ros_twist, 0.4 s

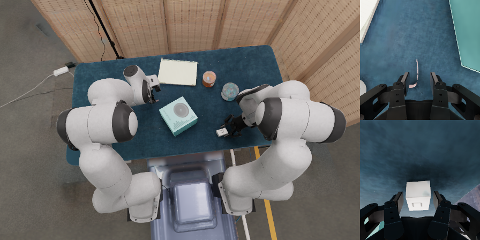R 305 -236 29, -15 62 -77, -97 -24 0, 49. L 528 184 72, 4 -16 -99, -96 -28 0, 34. Camera -2 40 1146, 33 -1 -94, -6 -100 -1

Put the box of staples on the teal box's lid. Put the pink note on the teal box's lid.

right_twist: {linear: {x: -0.002, y: 0.000, z: 0.005}, angular: {x: 0.00, y: 0.00, z: 0.00}}
right_gripper: {position: 0.058}
left_twist: {linear: {x: 0.004, y: -0.005, z: -0.070}, angular: {x: -0.01, y: 0.00, z: 0.02}}
left_gripper: {position: 0.029}
